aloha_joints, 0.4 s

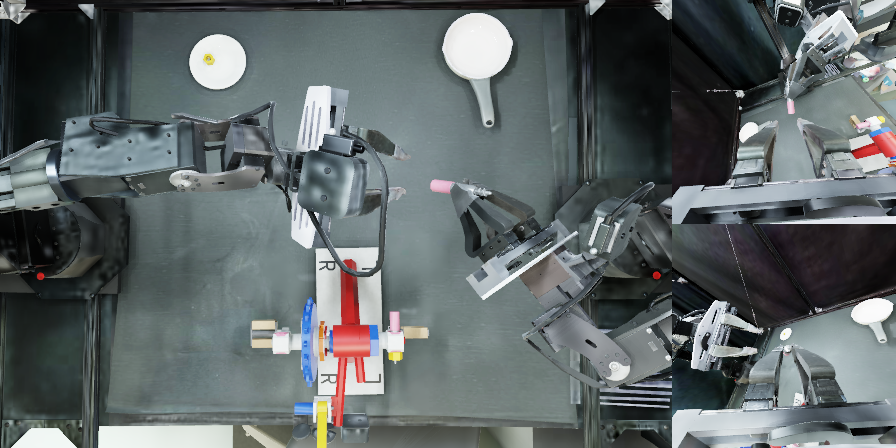R joints 31 -20 35 -77 85 145, 46 -140 316, 81 54 -23, 29 -72 -63, 11. L joints 11 -2 3 -20 27 38, 62 -64 333, -1 -89 -46, -96 14 -25, 29. Camera -21 -3 832, 6 1 -100, 0 -100 -1
[0.185, -0.043, 0.061, -0.353, 0.470, 0.671, 0.47, 0.534, -0.357, 0.611, -1.348, 1.476, 2.535, 0.17]

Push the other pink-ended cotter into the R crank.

[0.196, 0.024, 0.006, -0.389, 0.413, 0.649, 0.47, 0.496, -0.418, 0.572, -1.294, 1.505, 2.708, 0.00]
